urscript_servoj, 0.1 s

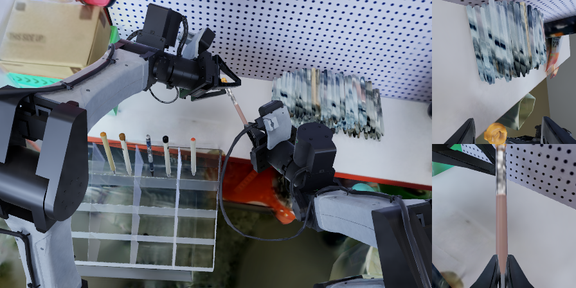R joints 11 87 21 43 -21 -8, 354 -102 90, 78 51 -36, 55 -84 0, 7. L joints -19 117 88 -22 49 -29, 431 -52 139, 14 -84 -52, -21 -54 82, 49. Camera -2 1 701, 46 -4 -89, -1 -100 4
servoj([0.1840, 1.5119, 0.3591, 0.7581, -0.3704, -0.1422]) # right
rq_move(236) # right
servoj([-0.3332, 2.0485, 1.5391, -0.3901, 0.8523, -0.5135]) # left
rq_move(128) # left

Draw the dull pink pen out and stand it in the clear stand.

rq_move(255) # right
servoj([-0.3332, 2.0551, 1.5410, -0.3986, 0.8549, -0.5173]) # left
rq_move(126) # left
